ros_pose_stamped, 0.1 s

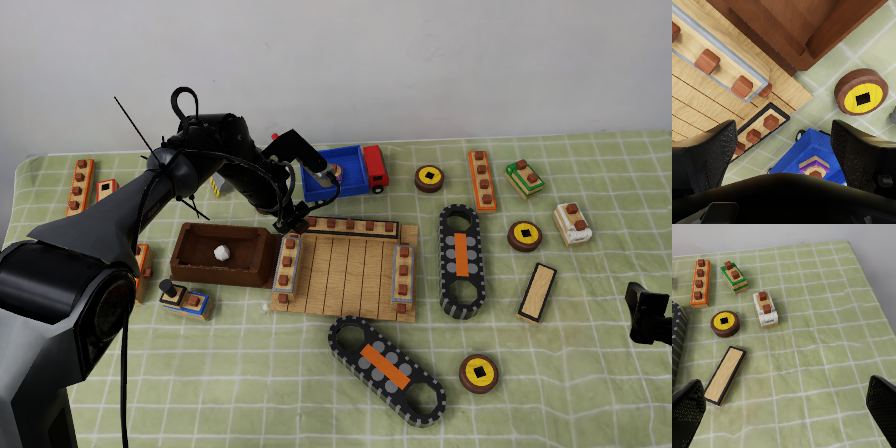R 234 -352 204, 77 -9 -64, -11 -99 0, 100. L 447 113 78, 18 -24 -95, 78 62 -1, 77. Camera 13 -3 711, 54 5 -84, 1 -100 -5
right_pose: {position: {x: 0.2340, y: -0.3525, z: 0.2035}, orientation: {x: 0.903, y: -0.051, z: 0.426, w: 0.026}}
right_gripper: {position: 0.0998}
left_pose: {position: {x: 0.4471, y: 0.1129, z: 0.0776}, orientation: {x: 0.430, y: 0.890, z: -0.072, w: 0.135}}
left_gripper: {position: 0.0770}

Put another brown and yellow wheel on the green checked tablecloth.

right_pose: {position: {x: 0.2339, y: -0.3525, z: 0.2035}, orientation: {x: 0.903, y: -0.051, z: 0.426, w: 0.026}}
left_pose: {position: {x: 0.4771, y: 0.1425, z: 0.0754}, orientation: {x: 0.352, y: 0.921, z: -0.058, w: 0.158}}
left_gripper: {position: 0.0778}
